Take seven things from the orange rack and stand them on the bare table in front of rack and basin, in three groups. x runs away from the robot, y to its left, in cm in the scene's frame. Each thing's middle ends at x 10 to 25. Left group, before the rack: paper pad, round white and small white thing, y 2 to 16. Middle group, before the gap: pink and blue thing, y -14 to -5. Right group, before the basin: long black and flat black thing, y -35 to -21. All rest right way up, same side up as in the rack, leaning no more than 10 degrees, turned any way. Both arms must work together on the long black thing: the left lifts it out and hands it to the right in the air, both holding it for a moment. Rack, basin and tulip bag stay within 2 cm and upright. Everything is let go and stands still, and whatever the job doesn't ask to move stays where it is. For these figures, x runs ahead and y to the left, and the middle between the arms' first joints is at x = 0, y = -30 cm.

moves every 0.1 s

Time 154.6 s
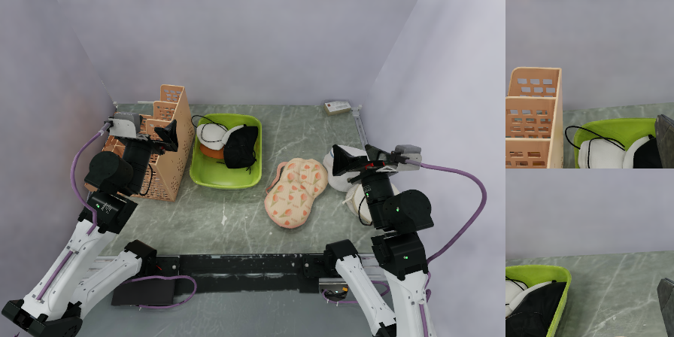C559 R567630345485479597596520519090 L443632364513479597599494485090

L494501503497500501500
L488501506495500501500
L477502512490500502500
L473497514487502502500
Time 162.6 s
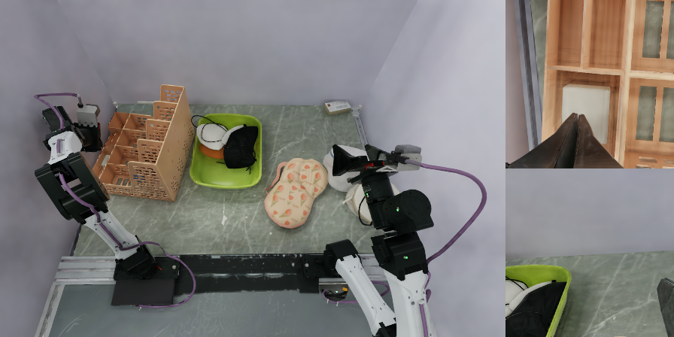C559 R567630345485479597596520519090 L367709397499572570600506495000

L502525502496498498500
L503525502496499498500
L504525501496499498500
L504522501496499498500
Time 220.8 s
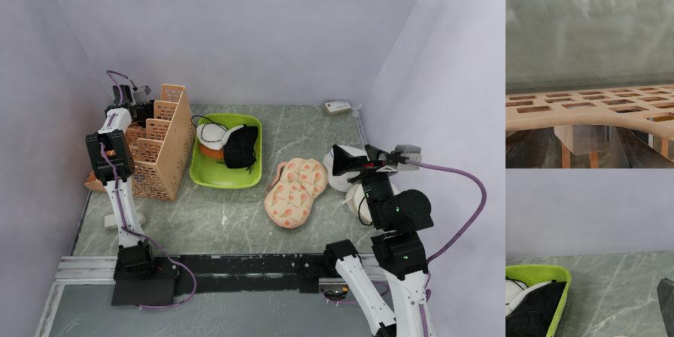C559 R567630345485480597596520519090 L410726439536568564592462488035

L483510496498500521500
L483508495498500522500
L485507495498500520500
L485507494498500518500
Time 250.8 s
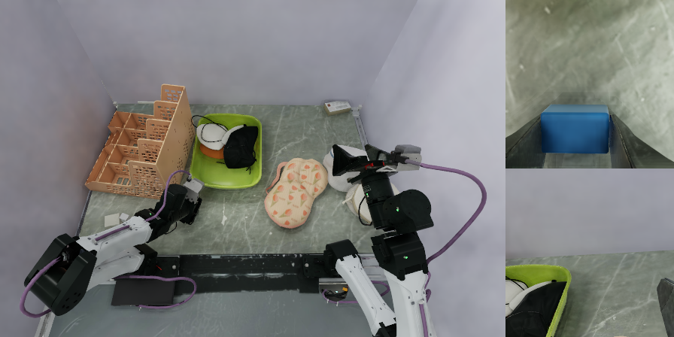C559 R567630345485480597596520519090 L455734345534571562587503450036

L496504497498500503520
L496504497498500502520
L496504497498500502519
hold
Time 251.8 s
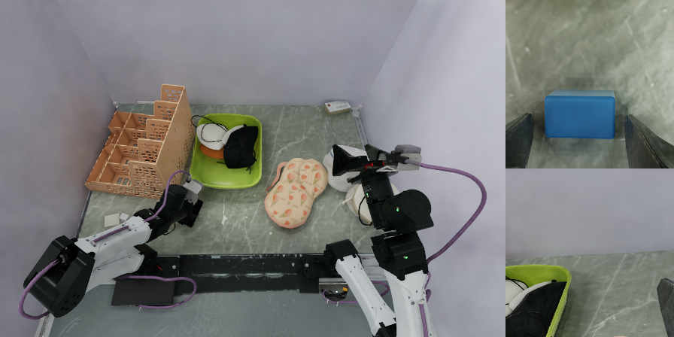C559 R567630345485480597596520519090 L452734343529575560587505451054

L502452495501503501500
L494439488502504504500
L484437478502505508500
L464444471500502512509
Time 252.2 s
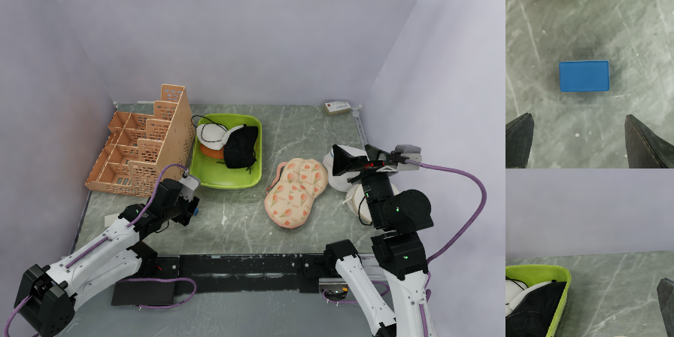C559 R567630345485480597596520519090 L451720340530575559585507448054

L448452471499498515509
L436457478500490516512
L430458485501485515506
L431457492502482514509
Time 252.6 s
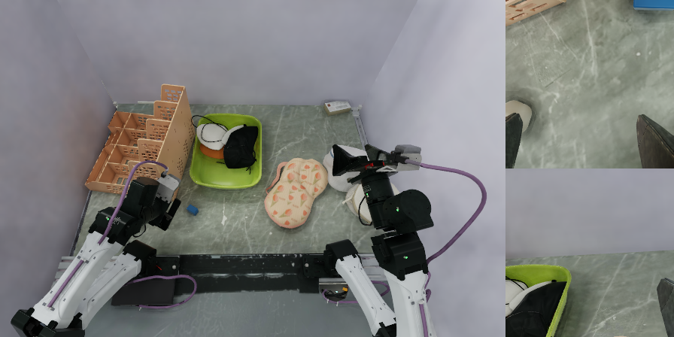C559 R567630345485480597596520519090 L431706332511579560589519459069

L433454497503481513506
L439452505504483511510
L443451513504485509506
L452457522504490506509
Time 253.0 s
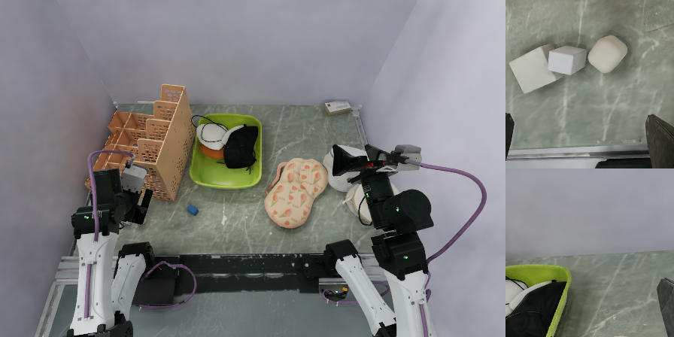C559 R567630345485480597596520519090 L412696330487580558594528483079

L461462529506494504506
L467464534508497503500
L477468532511500503500
L476466540514499501500
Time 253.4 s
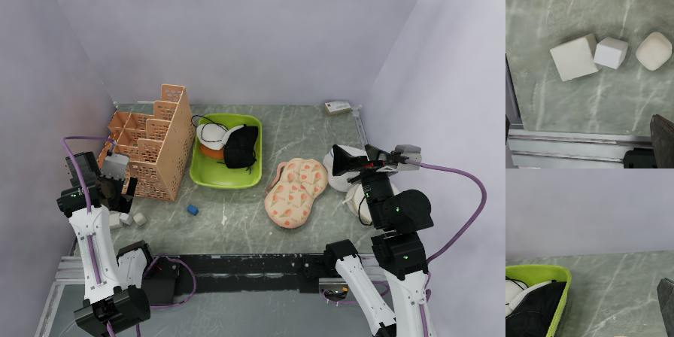C559 R567630345485480597596520519090 L400691333480584551596528491084

L476466547516499500500
L472463554517497499500
L477466549517498500500
L481468552518499499500
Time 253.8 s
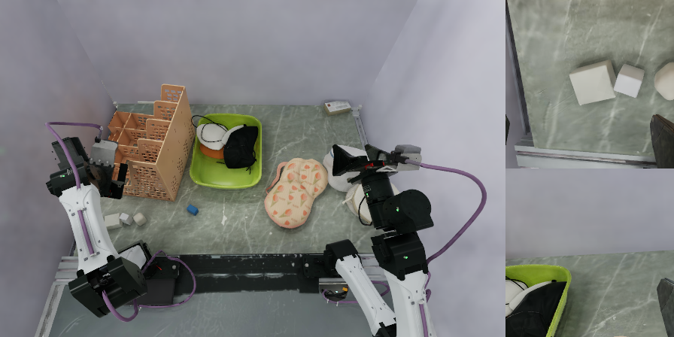C559 R567630345485480597596520519090 L394688342482584551597523495084

L485469555519499497500
L484467563521498495500
L486469555520498496500
L489473556519498495500
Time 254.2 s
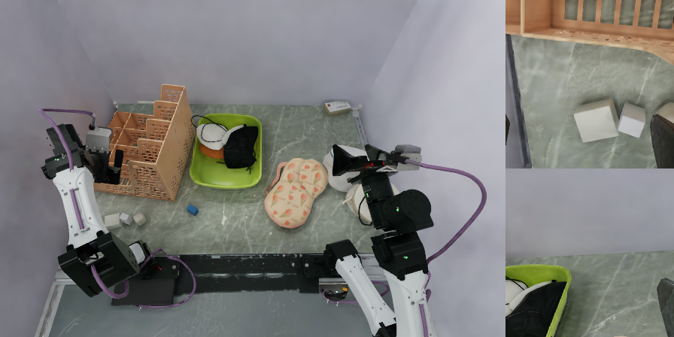C559 R567630345485480597596520519090 L390688353487582555598517497084

L492472558519499494500
L492472566520499492500
L494475558518499494500
L498477557518500493500
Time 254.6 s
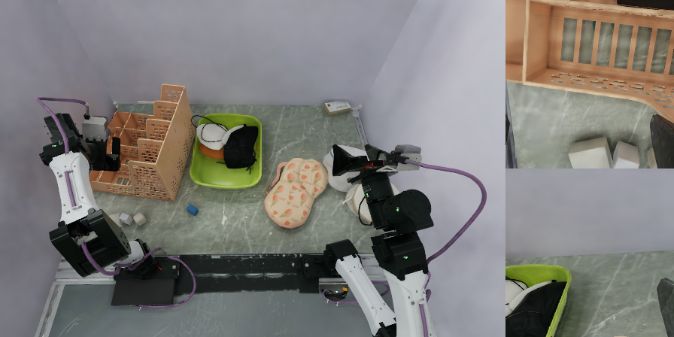C559 R567630345485480597596520519090 L388689365493581559600509500084

L501477559518501493500
L502478567518502491500
L501479558517501493500
L502482557516502493500
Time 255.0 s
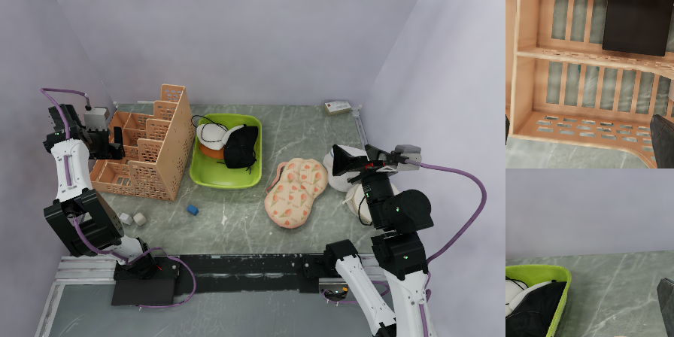C559 R567630345485480597596520519090 L388692376501579561600499499084

L503483557516502492500
L504485564516503491500
L504484556515502493500
L505488554514503492500
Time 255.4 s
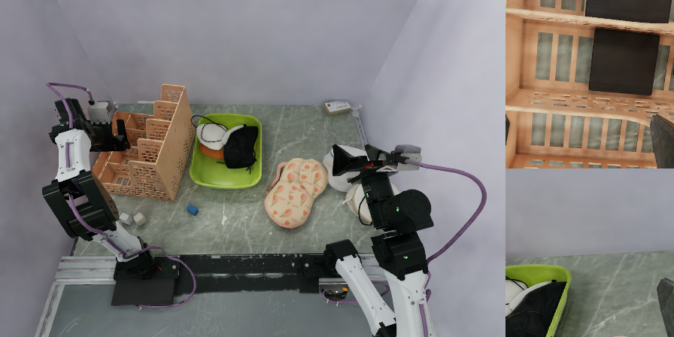C559 R567630345485480597596520519090 L389696387509578562600490498084

L506489554514503492500
L506492560515503491500
L506491552514503493500
L507494550513503492500
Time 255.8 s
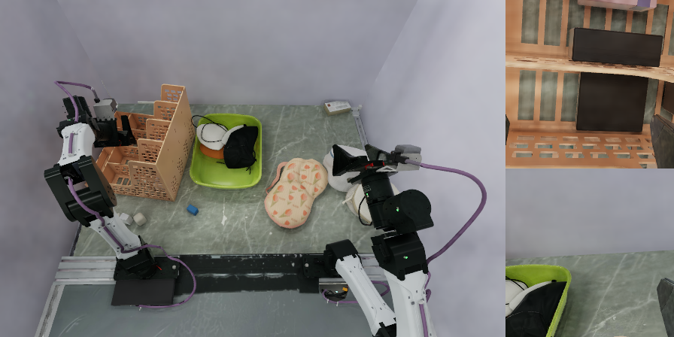C559 R567630345485480597596520519090 L391703397516577562598481497084

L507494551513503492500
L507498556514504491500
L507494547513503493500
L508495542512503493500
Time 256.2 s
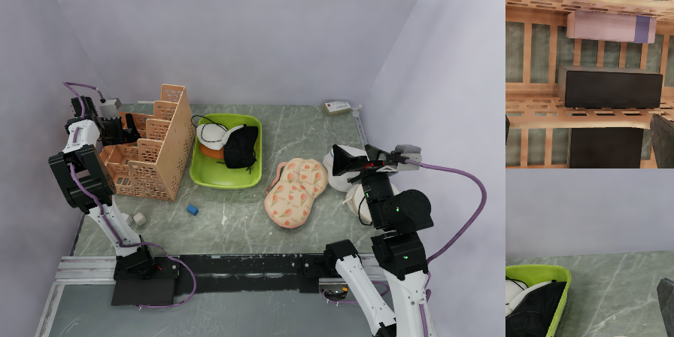C559 R567630345485480597596520519090 L392711405524575561596473495084

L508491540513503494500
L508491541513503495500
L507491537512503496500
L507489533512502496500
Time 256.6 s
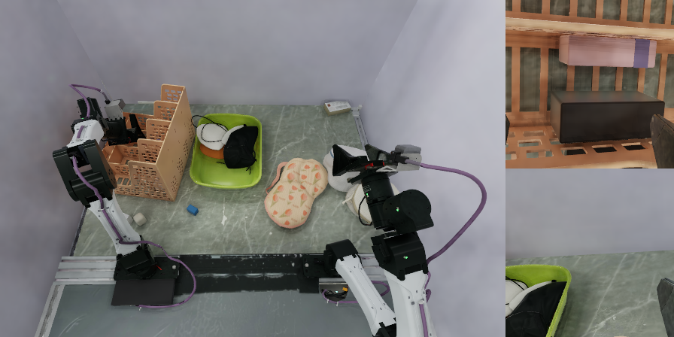C559 R567630345485480597596520519090 L394717410528574561595469494084

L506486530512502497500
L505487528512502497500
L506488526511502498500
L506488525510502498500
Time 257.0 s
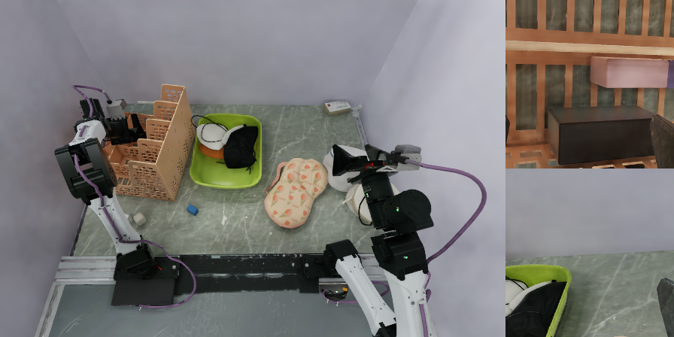C559 R567630345485480597596520519090 L394718412530572563594467493084

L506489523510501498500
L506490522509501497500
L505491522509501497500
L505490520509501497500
